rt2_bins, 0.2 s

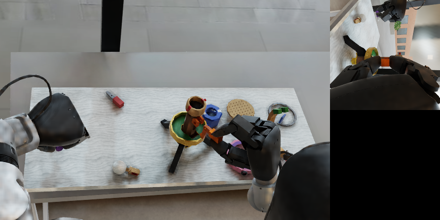R 289 -9 167, 42 89 -16, 15 11 98, 11, tips -18 90 121, -16 109 113, -53 60 56. L 313 269 100, 31 12 -94, 30 -95 -2, 11, tips 1 73 125, 0 91 128, 42 40 58. Camera -135 202 780, 61 -16 -78, -8 -99 14

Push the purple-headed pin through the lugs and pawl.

0 132 130 129 128 125 128 255 128 128 128 128 128 128 128 128 128 128 128 128 128 128 128 255 128 128 128 128 128 128 128 128 128
